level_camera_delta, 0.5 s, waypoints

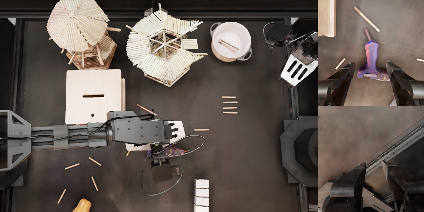R 365 765 220, 2 100 -2, 64 1 77, 25. L -5 815 51, 1 100 1, 97 -1 23, 58. Camera 871, 1 99 16, 100 -1 0

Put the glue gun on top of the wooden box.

R500500500500499501501 L502505499500503501500
